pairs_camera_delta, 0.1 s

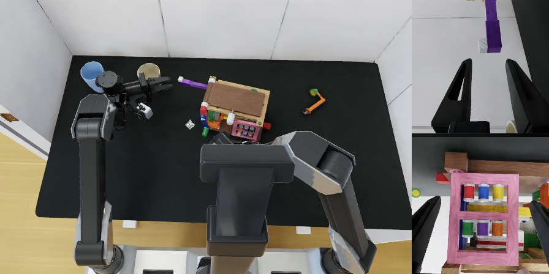R 119 14 961, 19 -36 91, -97 -22 11, 94. L -126 -178 986, 96 -25 10, 0 39 92, 37. Camera 968, -1 -39 -92

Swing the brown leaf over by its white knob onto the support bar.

R: position x=+0 y=+0 z=+0 grip=+1 | L: position x=-8 y=+2 z=-1 rotation rx=+0.1 ry=+0.0 rz=+0.1 grip=+1
